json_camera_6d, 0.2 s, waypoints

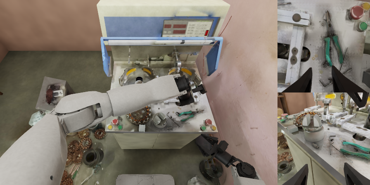R 321 247 717, -69 -50 53, 71 -61 35, 53. L 271 50 772, 43 41 81, 17 84 -51, 29. Base. Head 0 58. Camera 831, 0 -53 -85
{"right": {"position": [0.321, 0.247, 0.717], "rotation": [-0.147, -0.619, -0.772, 0.710, -0.610, 0.353], "gripper": 0.053}, "left": {"position": [0.271, 0.050, 0.772], "rotation": [0.888, -0.354, -0.294, 0.167, 0.843, -0.511], "gripper": 0.029}, "base": [0.000, 0.000, 0.000], "head": [0.000, 1.010]}

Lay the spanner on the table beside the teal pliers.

{"right": {"position": [0.322, 0.247, 0.717], "rotation": [-0.147, -0.618, -0.772, 0.710, -0.609, 0.353], "gripper": 0.054}, "left": {"position": [0.237, 0.069, 0.780], "rotation": [0.871, -0.433, -0.233, 0.266, 0.813, -0.518], "gripper": 0.030}, "base": [0.000, 0.000, 0.000], "head": [0.000, 1.011]}
